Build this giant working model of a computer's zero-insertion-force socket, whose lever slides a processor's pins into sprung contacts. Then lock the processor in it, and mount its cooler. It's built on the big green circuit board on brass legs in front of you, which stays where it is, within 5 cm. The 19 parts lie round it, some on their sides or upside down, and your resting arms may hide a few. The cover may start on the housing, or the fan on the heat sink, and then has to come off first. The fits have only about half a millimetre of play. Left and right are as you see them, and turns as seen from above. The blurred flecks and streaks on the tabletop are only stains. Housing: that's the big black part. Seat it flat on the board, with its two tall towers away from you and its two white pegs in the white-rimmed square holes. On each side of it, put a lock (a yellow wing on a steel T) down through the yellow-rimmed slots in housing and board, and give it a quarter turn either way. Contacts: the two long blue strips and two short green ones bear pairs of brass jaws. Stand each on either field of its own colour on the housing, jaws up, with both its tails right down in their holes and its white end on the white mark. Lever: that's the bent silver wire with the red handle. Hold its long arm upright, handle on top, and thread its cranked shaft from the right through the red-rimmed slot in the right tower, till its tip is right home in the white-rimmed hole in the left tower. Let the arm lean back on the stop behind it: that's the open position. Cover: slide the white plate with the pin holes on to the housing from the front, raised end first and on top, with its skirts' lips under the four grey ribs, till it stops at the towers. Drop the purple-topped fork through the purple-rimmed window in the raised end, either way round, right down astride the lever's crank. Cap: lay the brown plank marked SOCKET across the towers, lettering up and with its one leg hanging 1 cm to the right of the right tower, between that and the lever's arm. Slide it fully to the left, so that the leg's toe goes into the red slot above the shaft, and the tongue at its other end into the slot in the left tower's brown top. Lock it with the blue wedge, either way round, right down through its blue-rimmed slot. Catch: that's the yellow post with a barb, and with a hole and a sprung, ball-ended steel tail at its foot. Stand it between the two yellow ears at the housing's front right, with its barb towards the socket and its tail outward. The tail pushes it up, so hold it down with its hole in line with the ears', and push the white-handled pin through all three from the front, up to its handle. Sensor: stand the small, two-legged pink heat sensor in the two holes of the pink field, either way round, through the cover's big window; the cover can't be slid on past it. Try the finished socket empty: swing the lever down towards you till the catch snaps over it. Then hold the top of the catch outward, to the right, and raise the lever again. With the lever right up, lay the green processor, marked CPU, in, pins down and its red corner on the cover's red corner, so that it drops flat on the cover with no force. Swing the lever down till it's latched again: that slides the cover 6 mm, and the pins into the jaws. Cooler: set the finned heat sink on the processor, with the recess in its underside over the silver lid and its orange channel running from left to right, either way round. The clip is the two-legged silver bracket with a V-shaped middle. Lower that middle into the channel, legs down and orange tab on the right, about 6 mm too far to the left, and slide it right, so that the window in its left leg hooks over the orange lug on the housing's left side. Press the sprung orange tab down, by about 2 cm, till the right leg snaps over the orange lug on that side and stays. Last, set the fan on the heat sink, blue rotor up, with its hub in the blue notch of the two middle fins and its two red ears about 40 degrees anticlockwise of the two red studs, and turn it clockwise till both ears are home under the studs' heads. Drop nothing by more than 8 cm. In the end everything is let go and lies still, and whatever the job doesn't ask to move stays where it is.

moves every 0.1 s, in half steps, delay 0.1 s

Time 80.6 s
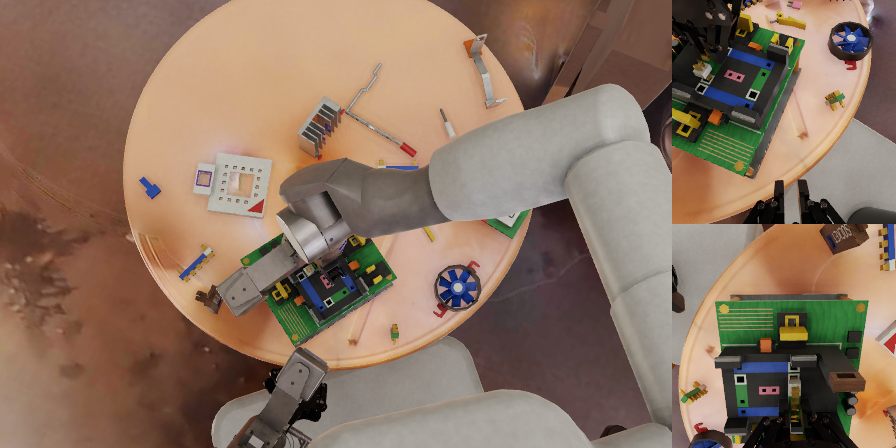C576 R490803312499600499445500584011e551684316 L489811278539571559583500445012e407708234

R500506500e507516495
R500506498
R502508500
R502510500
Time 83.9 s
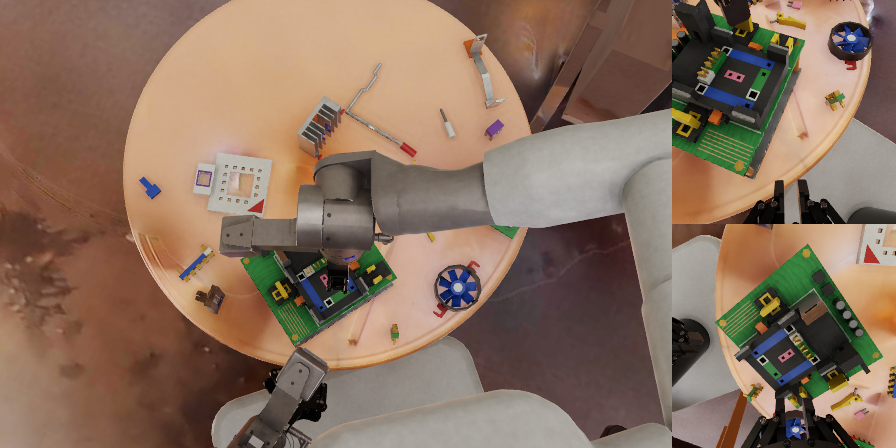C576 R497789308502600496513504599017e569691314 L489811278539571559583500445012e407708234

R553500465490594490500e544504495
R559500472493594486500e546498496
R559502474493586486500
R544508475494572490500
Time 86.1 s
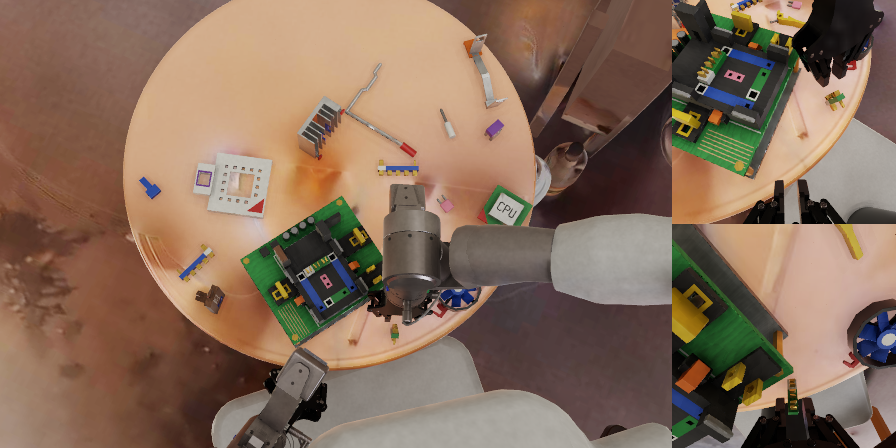C576 R517815295498599483600501493017e587711295 L489811278539571559583500445012e407708234

R499512494
R501512496
R501512496
R499512496e498514483
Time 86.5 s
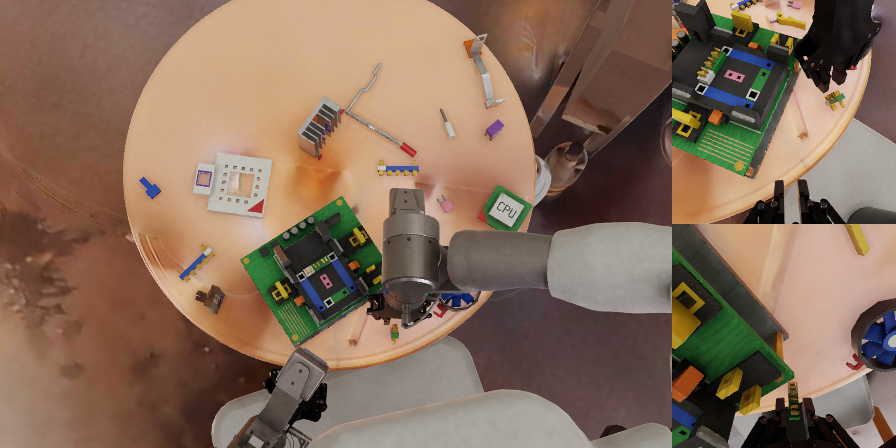C576 R517817294498598483600501492017e586713293 L489811278539571559583500445012e407708234

R499514494e498516481
R500512492
R501512494
R500512498
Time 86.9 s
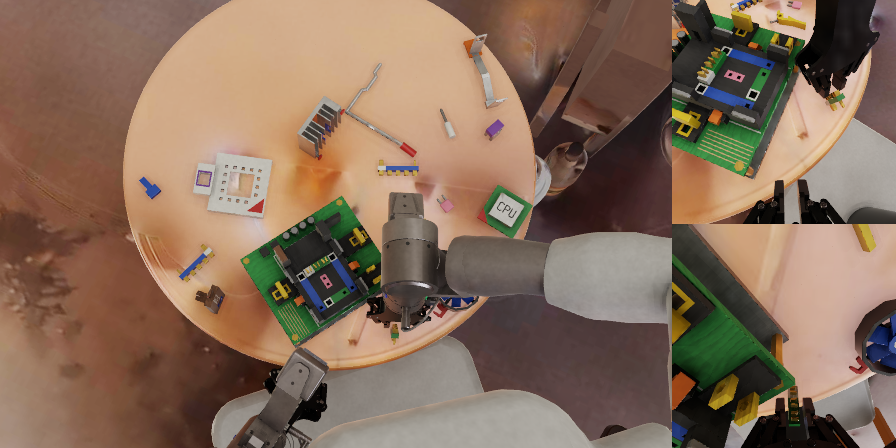C576 R517820293498598482600500492017e586715291 L489811278539571559583500445012e407708234

R500512498
R501512496
R499514494
R501512494e497510487
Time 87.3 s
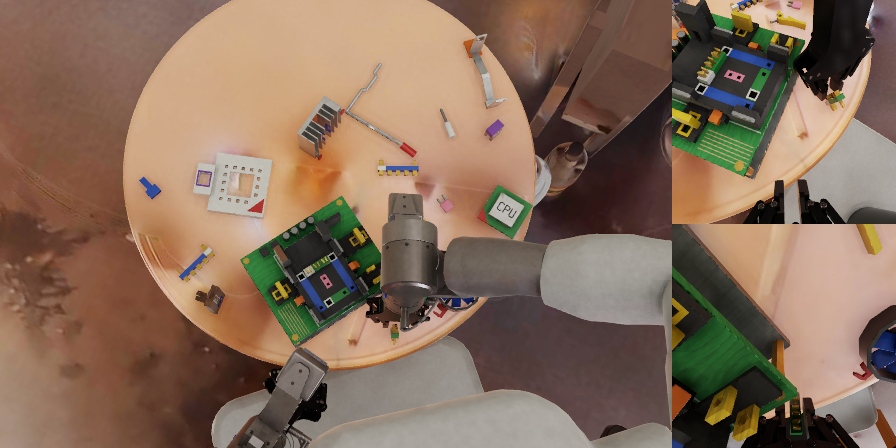C576 R517822293498598483600501492017e585716290 L489811278539571559583500445012e407708234

R501508494e499510485
R501504496
hold
hold
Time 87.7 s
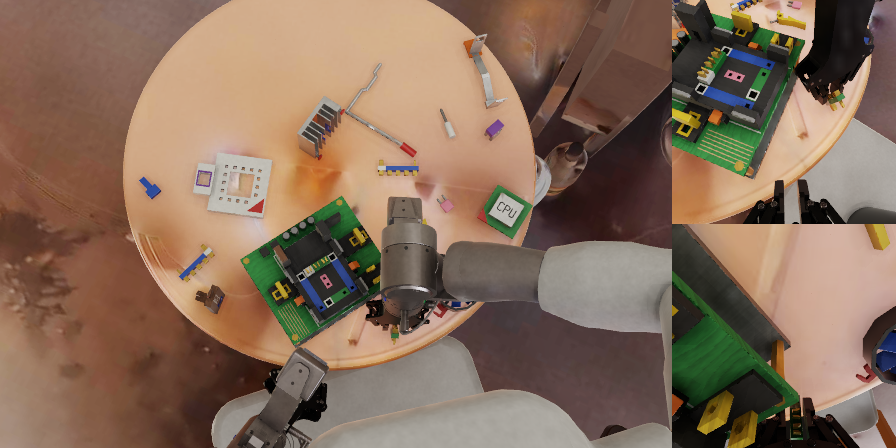C576 R517823293498598482600501492017e585717288 L489811278539571559583500445012e407708234

hold
R500502498498500500483
R500502498500500500483
R500502500500500500491
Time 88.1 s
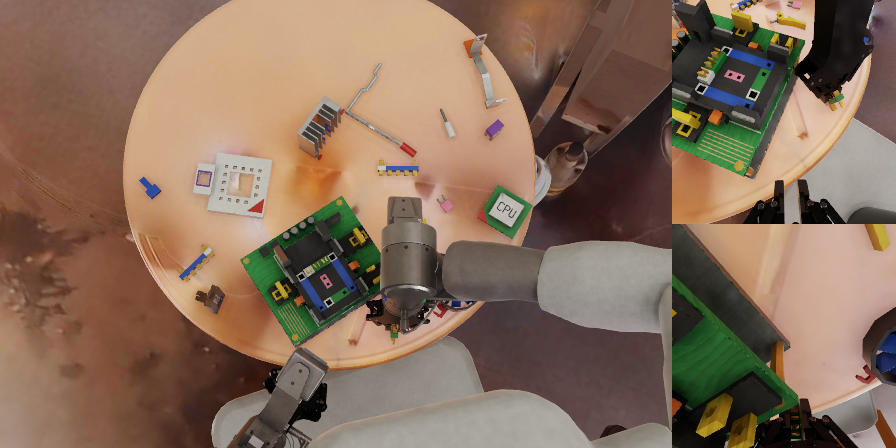C576 R517823293498598482600501493010e584717288 L489811278539571559583500445012e407708234

R500500498500500500491
R500500498500500500491
hold
R500496498
R500488498
R500482500
R502478502
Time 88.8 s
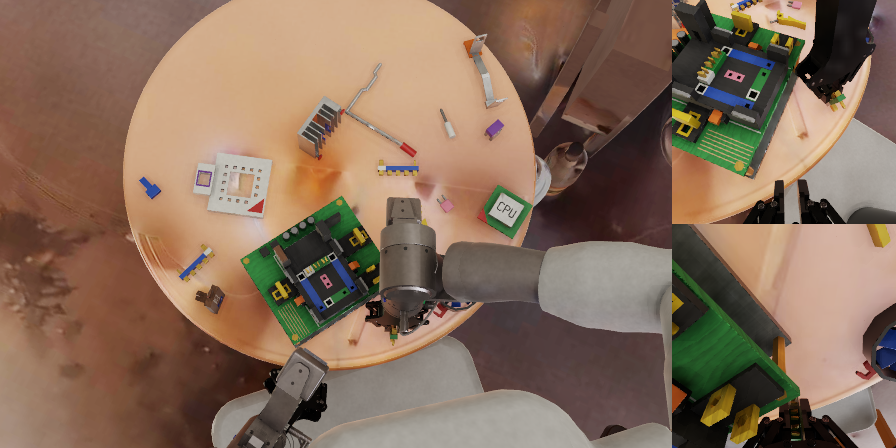C576 R517822292498598482600501493010e585717289 L489811278539571559583500445012e407708234

R501470504
R499464504
R492446507504490509491
R488432508509478516491
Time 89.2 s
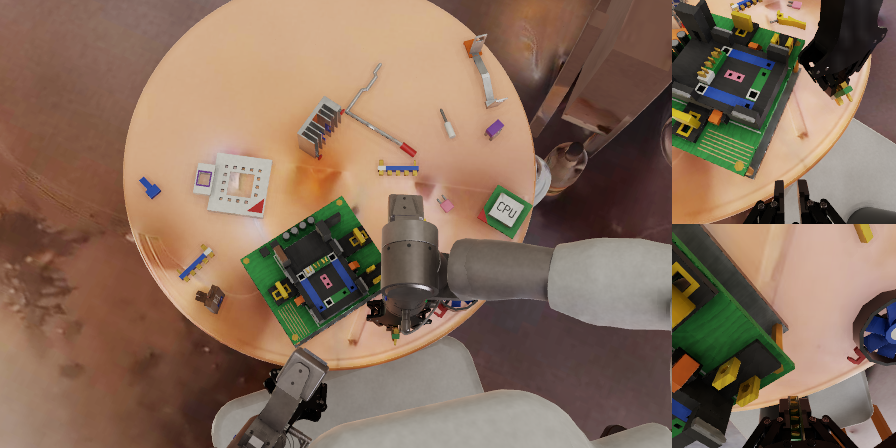C576 R516816292498598482600501494010e588715289 L489811278539571559583500445012e407708234

R487406513515464524491
R481386510518456531491
R479396512521452533490
R481416512521450535490
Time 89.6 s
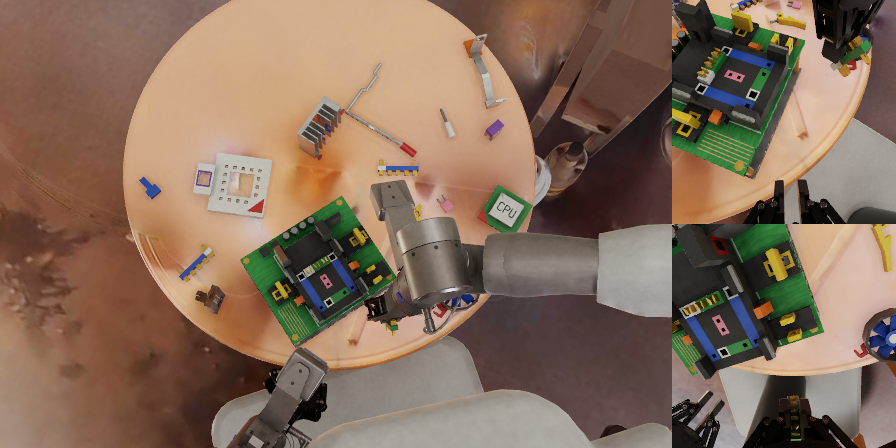C576 R512797294483598490596519522010e599708292 L489811278539571559583500445012e407708234

R484448507519450533490
R486472509521452533490e544472487
R485490505519450533490e536480485
R487500503518452531490
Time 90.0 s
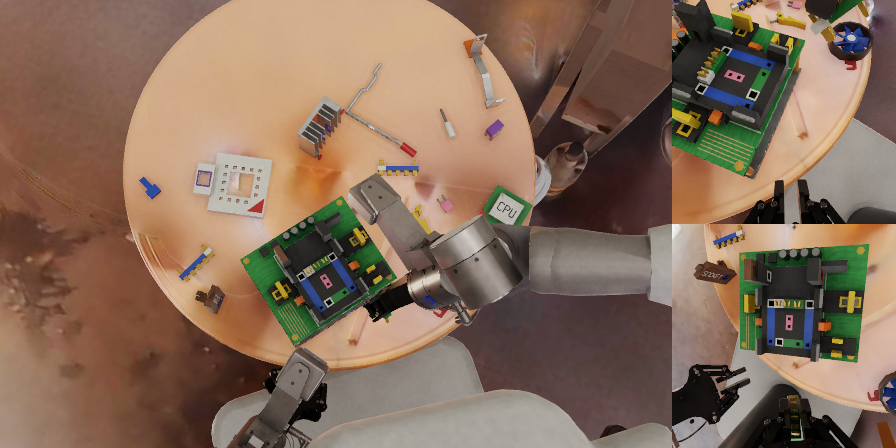C576 R507787296460591495573536559010e608700292 L489811278539571559583500445012e407708234

R489504506520452531490
R490504508520452531490
R490504510520452531490
R487504513522452531490
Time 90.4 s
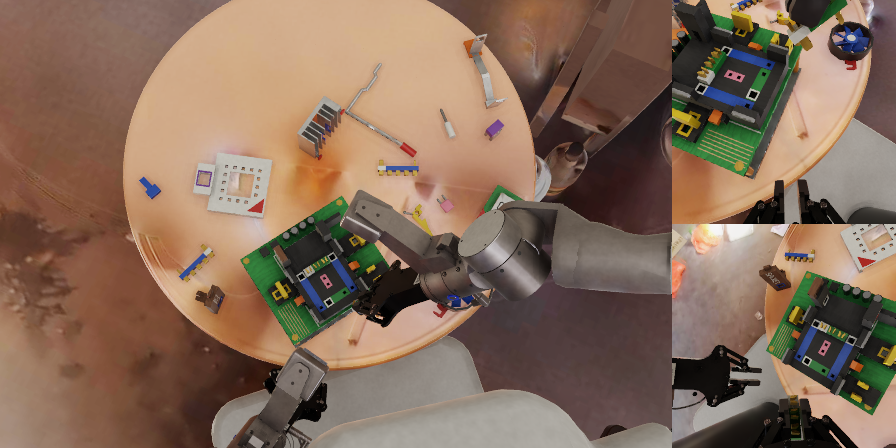C576 R502786296440579489536539585010e612697292 L489811278539571559583500445012e407708234

R487506512522452531490
R485506511520452531490
R483514511520452531490
R481520512522452531490e459530511
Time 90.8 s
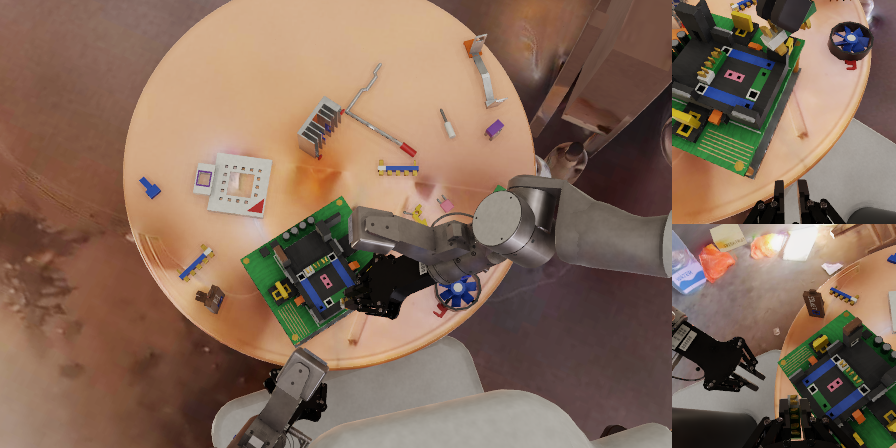C576 R498786297428565476493529596010e609696295 L489811278539571559583500445012e407708234

R481532510522452531490e443542510
R479538512519452533490
R483538511517460526490
R486534509514470519490
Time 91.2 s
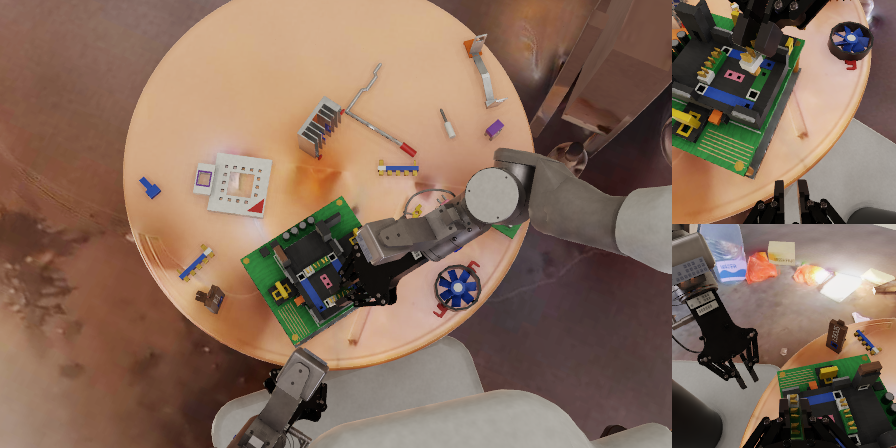C576 R494791298426552458455508589010e598703298 L489811278539571559583500445012e407708234

R492528507506484510490
R497528505
R500520502
R501514496
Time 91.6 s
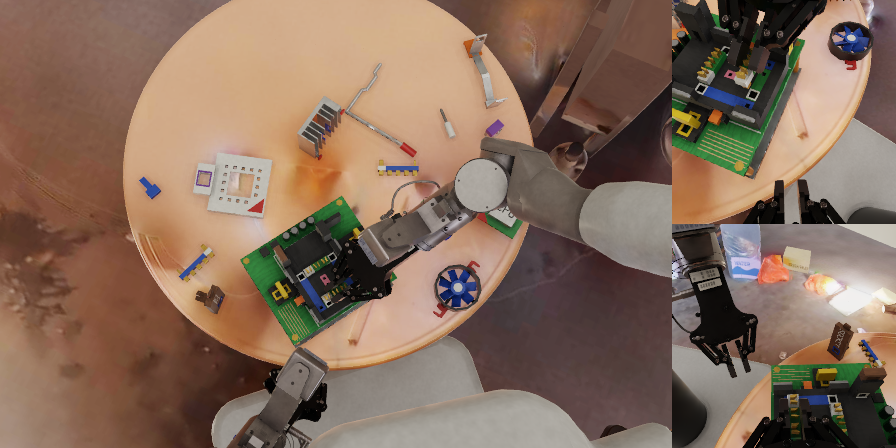C576 R493797300427550453446501584010e589708298 L489811278539571559583500445012e407708234

R501508496
R500504498
hold
hold
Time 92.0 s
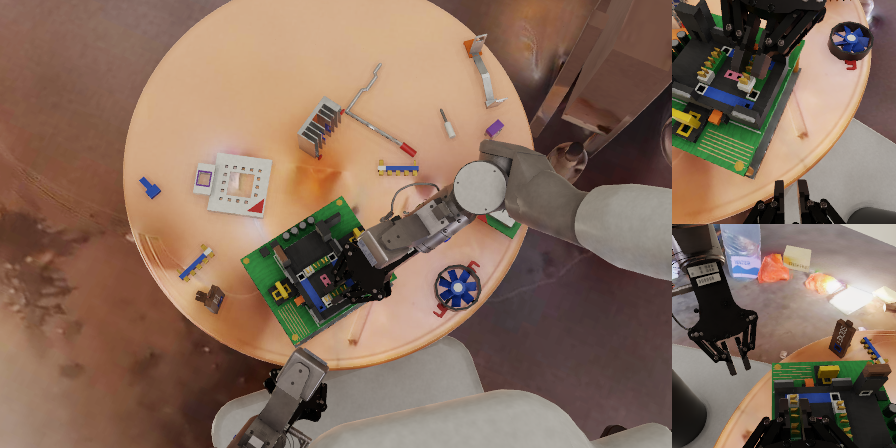C576 R493798299427550453446501584010e587709298 L489811278539571559583500445012e407708234

hold
R503502497500498500490
R507504497498496500490
R504506499
R500508502
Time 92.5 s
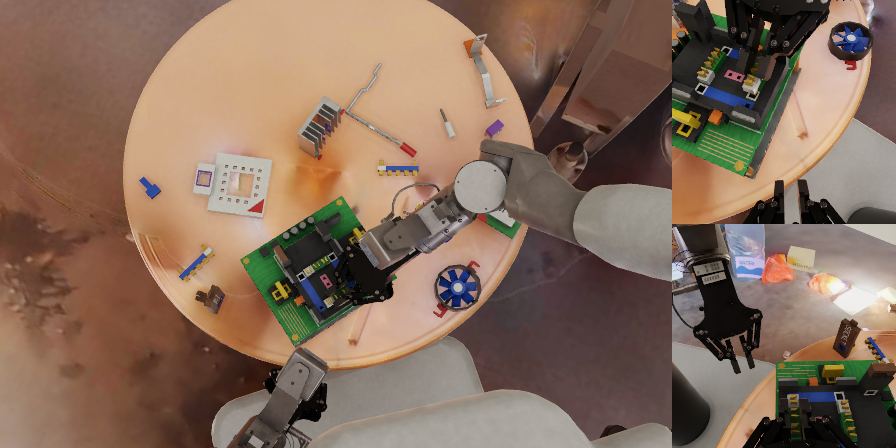C576 R494799299428549451445502583010e587709298 L489811278539571559583500445012e407708234

R500508500
R500508500
R500506498
R500506498
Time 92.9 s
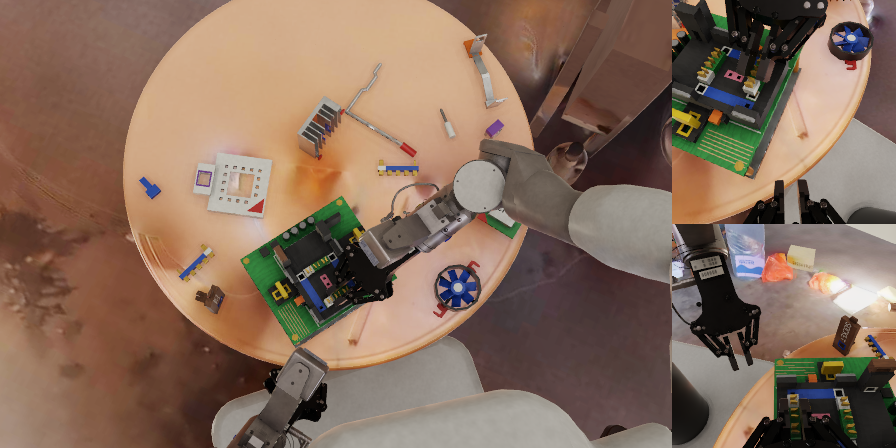C576 R494800299428549451445502583010e585710298 L489811278539571559583500445012e407708234

R500506500
R498506500
R500508498
R500510498
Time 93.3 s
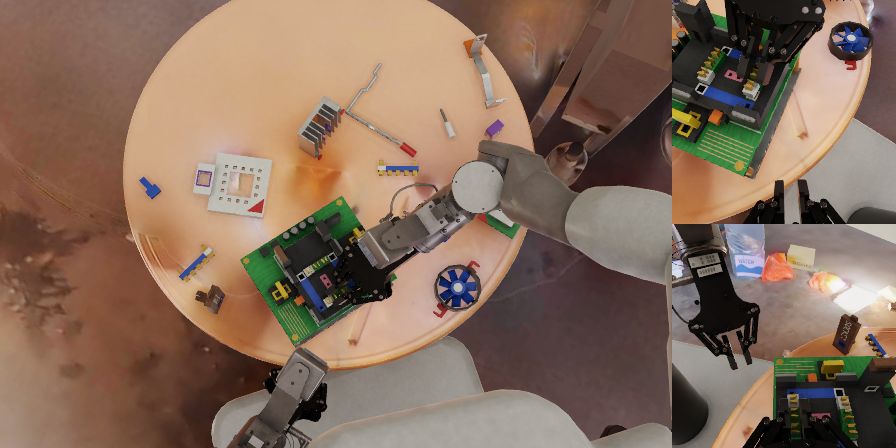C576 R493801299428549451445502583010e584710298 L489811278539571559583500445012e407708234

R500510498
R500508498
R500504500
hold
